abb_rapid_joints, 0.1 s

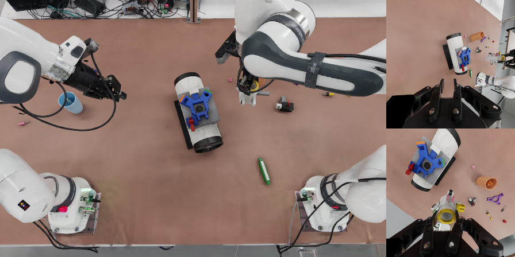R joints 46 -6 2 -113 -3 95 -5, 323 -187 352, -11 -21 -97, 82 -57 3, 48. L joints -41 -47 9 -155 -25 125 -21, 276 256 372, 0 -53 -85, 1 -85 53, 27. Camera -87 14 1038, 35 0 -94, -1 -100 0
T_ROB_R: MoveAbsJ [46.2,-6.3,1.5,-113.3,-2.8,95.0,-5.0], vmax, fine, tool0;
T_ROB_R: g_MoveTo 47.7;
T_ROB_L: MoveAbsJ [-41.0,-46.7,8.8,-155.1,-25.3,124.9,-21.3], vmax, fine, tool0;
T_ROB_L: g_MoveTo 27.2;

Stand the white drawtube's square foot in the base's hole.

T_ROB_R: MoveAbsJ [48.0,3.5,3.2,-103.1,-1.5,92.7,-4.9], vmax, fine, tool0;
T_ROB_R: g_MoveTo 7.2;
T_ROB_L: g_MoveTo 27.5;
